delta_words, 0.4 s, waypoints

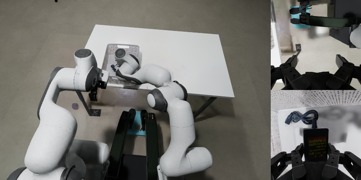R -65 1067 873, 4 92 40, -7 40 -91, 51. L -203 827 478, 0 100 -1, -10 -1 -99, 85. Camera 1142, 2 85 52, 100 -2 0

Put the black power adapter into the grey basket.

R down 24 away 4 tipaway 0 close 40
